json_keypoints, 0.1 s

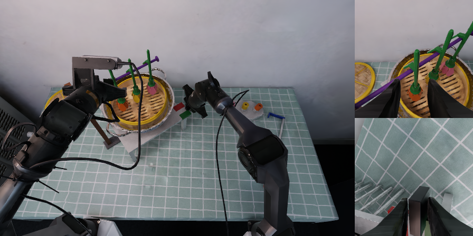R 459 -64 119, 30 20 -93, -75 -55 -36, 18. L 341 182 413, 83 2 -56, -1 -100 -5, 27. Camera -17 -15 849, 50 1 -87, 1 -100 0
{"right": {"points": [423.0, -88.1, 231.1, 473.1, -53.2, 126.0, 444.1, -74.3, 112.2]}, "left": {"points": [241.5, 179.5, 480.5, 340.7, 158.9, 412.1, 341.0, 206.0, 414.6]}}

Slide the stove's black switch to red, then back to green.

{"right": {"points": [411.4, -97.2, 230.6, 456.1, -65.1, 123.0, 434.9, -80.3, 113.3]}, "left": {"points": [241.8, 179.7, 480.3, 341.0, 158.7, 411.8, 341.3, 206.5, 414.4]}}
